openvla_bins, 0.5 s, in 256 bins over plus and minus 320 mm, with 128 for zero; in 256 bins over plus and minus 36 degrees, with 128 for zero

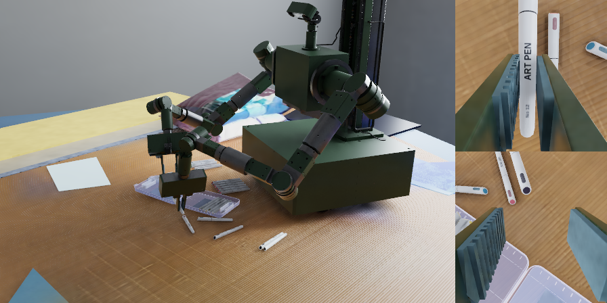R -217 81 1889, 9 97 -23, -100 9 -3, 43. L -167 194 1771, -13 76 64, 94 -12 32, 11. Camera 876, 0 -94 -34

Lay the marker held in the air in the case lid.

137 143 102 152 75 127 124 128 128 128 128 128 128 0
